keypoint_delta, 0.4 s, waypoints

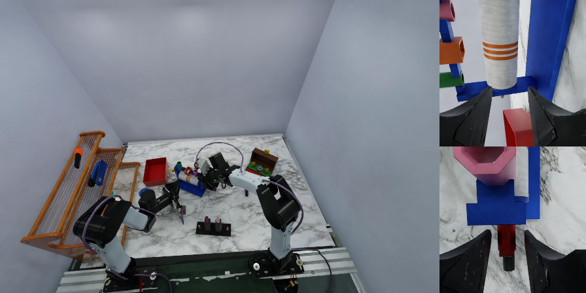R -82 804 472, -65 71 28, 40 0 91, 41. L -233 806 468, 68 21 70, -7 97 -22, 43. Camera 879, -1 74 68, 100 2 0

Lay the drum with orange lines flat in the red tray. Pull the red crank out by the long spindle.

R500500500498500496502500504 L511496511505497500505487496
